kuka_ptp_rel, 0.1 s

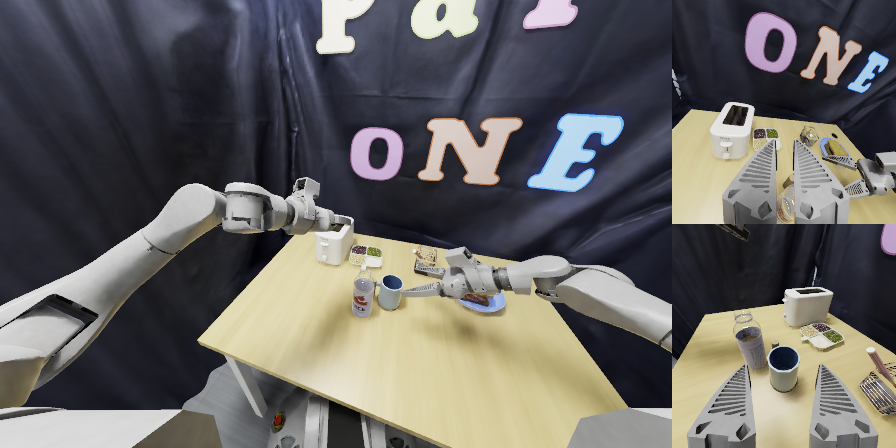R joints -91 -68 9 -109 44 -22 41, 363 -236 154, 50 65 -57, 79 -61 0, 119. L joints 39 52 25 -133 -112 44 46, 427 0 351, 67 -56 -48, -47 -83 31, 30. Base. Camera -119 25 660, 87 0 -50, 0 -100 0

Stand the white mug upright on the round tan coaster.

END
